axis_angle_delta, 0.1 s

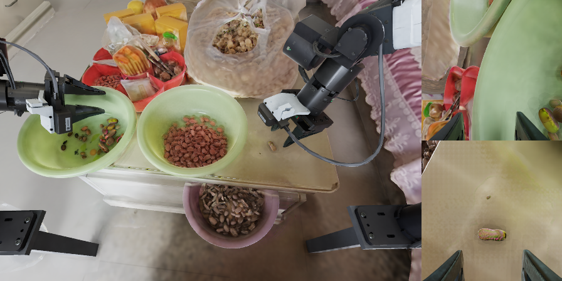R 189 -191 47, -16 32 -93, 92 40 -2, 45. L 254 222 90, 30 -85 -44, -50 25 -83, 41. Camera -68 -20 437, 53 -2 -85, -2 -100 1

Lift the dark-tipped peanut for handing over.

right position: 0.0 0.0 0.0
left position: -0.1 0.0 1.3; rotation: -0.82 -0.56 -0.10 4.9; gripper: 4.1
